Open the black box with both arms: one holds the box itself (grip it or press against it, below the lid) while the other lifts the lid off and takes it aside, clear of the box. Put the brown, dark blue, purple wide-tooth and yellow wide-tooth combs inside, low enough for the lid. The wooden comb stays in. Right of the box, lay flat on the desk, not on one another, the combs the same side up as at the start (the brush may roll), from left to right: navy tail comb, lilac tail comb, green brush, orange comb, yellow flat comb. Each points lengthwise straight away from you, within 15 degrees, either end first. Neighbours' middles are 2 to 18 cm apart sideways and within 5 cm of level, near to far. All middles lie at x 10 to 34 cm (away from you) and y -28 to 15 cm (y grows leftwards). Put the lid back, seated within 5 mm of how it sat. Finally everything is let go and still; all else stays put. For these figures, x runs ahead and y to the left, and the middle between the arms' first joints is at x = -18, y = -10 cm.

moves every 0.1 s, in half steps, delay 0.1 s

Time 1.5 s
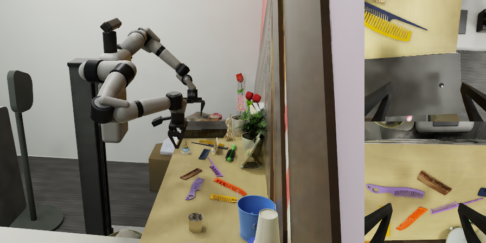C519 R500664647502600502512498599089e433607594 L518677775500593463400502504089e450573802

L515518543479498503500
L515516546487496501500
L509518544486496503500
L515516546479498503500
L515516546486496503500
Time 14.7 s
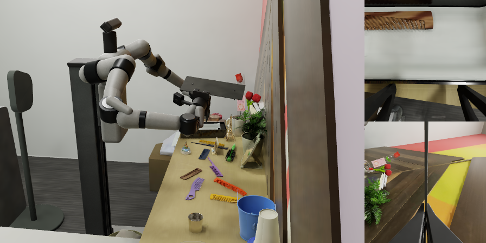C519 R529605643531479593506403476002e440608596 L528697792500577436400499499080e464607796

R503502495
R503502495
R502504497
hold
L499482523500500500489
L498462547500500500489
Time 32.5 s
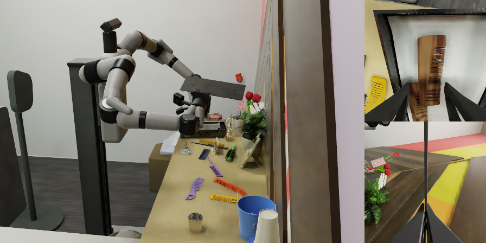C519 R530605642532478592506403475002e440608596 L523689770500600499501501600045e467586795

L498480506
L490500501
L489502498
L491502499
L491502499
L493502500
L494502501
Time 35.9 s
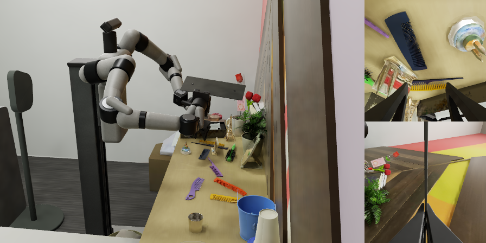C519 R530605642532478592506403475002e440608596 L527686712511596527412497548049e486602769

L510506452503478492500e531500424
L510494456500490493500
L520496470499492490500
L516506479502490494500
L512512482502490494500
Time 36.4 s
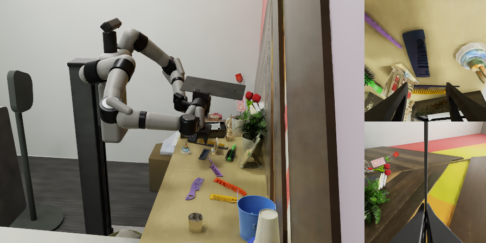C519 R530605642532478592506403475002e440608596 L528688705510594531407498536049e490604758

L504510479501492496500
L504508486501492496500e508492469
L508506491501494496500e509488472
L515498488500496493500
L519496486500494493500
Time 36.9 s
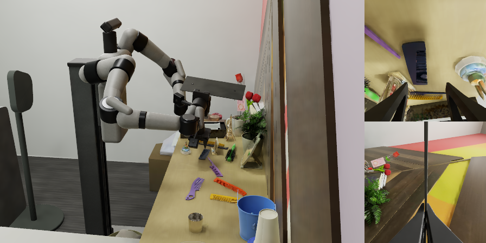C519 R530605642532478592506403475002e440608596 L527691702509594532405498532049e491605752

L513500487502494494500
L511500490501496496500
L510498492
L508498498
L508498498
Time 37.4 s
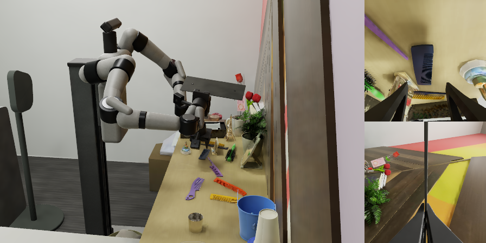C519 R530605642532478592506403475002e440608596 L528692700509594533405499530049e492605749

L508496498
L508496498
L506498499
L506498499
L504498498
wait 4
L503520499
L503536499
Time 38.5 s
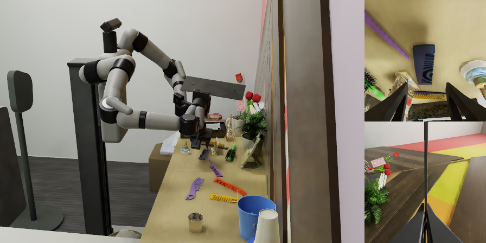C519 R530605642532478592506403475002e440608596 L530692700510594533404500529049e492606749

L496544499
L494536494
L498526492
L499518494
L498516496
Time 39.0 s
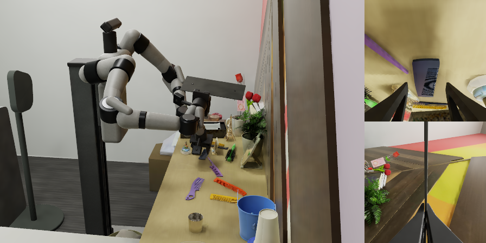C519 R530605642532478592506403475002e440608596 L529700700510594534404500528049e490611747

L499514497
L501514496
L498514496
L498510496
L498510496
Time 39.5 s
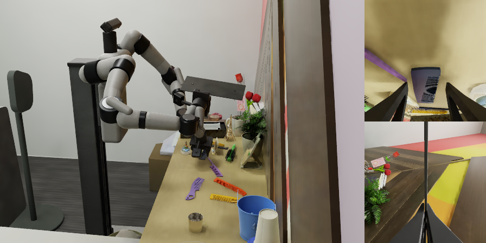C519 R530605642532478592506403475002e440608596 L529703700510594534404500528049e490613746

L501510496
L501508496
L498506496
L494506498
L494506498
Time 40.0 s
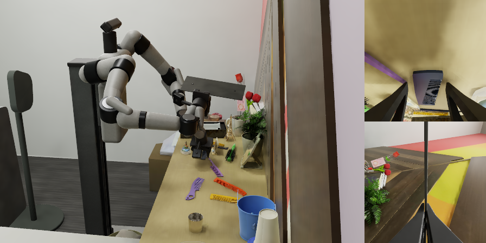C519 R530605642532478592506403475002e440608596 L530703700511594533404501528049e490614746

L496506499
L496506499
L496506499
L496504499
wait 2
L500502500
L500502500500500500495
L499504502500500500495
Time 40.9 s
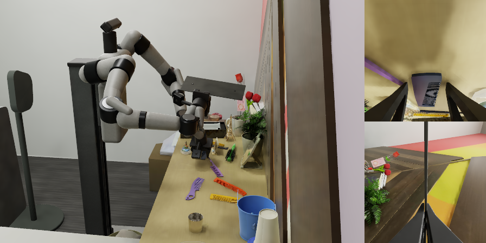C519 R530605642532478592506403475002e440608596 L529704700510594533404500529049e489614746

L500502500500500500495
L500498500498500499492
L498496499498500499492
L498498499501500498492
L500498500500500500492
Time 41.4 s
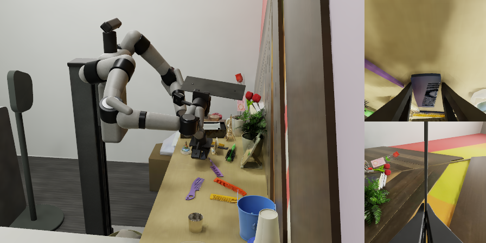C519 R530605642532478592506403475002e440608596 L529704700510594533404500529037e489614746

L501498503500500500492
L501498503500500500492
L502498501501500498495
L502498501501500498495
L500486500500500500506
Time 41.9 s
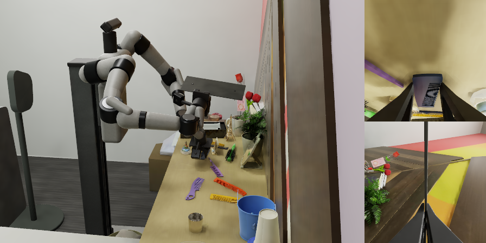C519 R530605642532478592506403475002e440608596 L529704700510594533404500529034e490614746

L500476500
L502460501
L501452506
L501468506
L500488507
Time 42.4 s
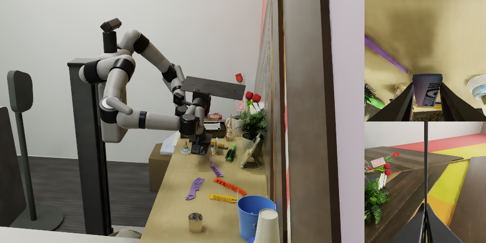C519 R530605642532478592506403475002e440608596 L530696699512594532405502531034e491610748

L496500507
L495500504
L493500503
L493500503
L496500502
